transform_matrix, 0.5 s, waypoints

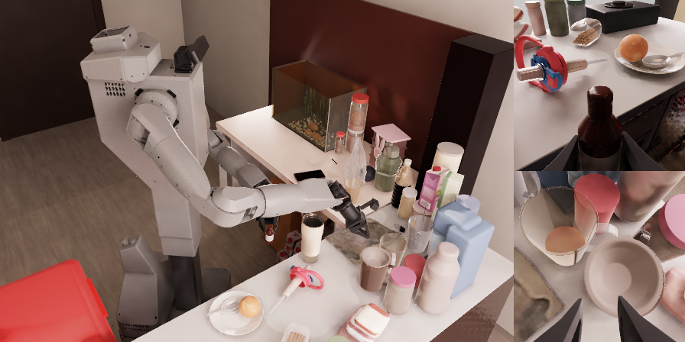R 791 -256 210, 64 -13 -76, -1 -99 16, 28. L 426 -169 101, 16 -96 -24, -99 -16 0, 33. Camera 522 -1536 1341, -9 82 -56, 99 11 0
right matrix: 0.767 -0.009 0.642 0.791 0.096 -0.987 -0.129 -0.256 0.635 0.160 -0.756 0.210; gripper: 0.028
left matrix: 0.043 -0.987 0.157 0.426 -0.238 -0.163 -0.957 -0.169 0.970 0.004 -0.242 0.101; gripper: 0.033

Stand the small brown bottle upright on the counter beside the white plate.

right matrix: 0.762 -0.007 0.648 0.793 0.097 -0.988 -0.124 -0.255 0.641 0.157 -0.752 0.213
left matrix: 0.025 -0.990 0.137 0.420 -0.139 -0.139 -0.981 -0.252 0.990 0.005 -0.141 0.094; gripper: 0.027
